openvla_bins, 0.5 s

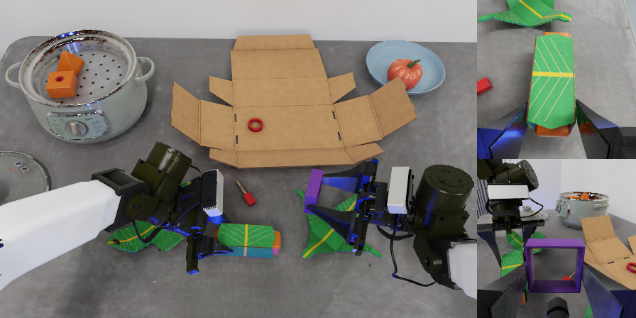R 128 56 626, -94 -20 28, 33 -77 55, 53. L -21 136 669, 65 44 62, 0 81 -58, 43. Camera 689, 1 -57 -82

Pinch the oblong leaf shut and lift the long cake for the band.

105 141 121 133 118 133 34 116 99 100 128 128 123 0
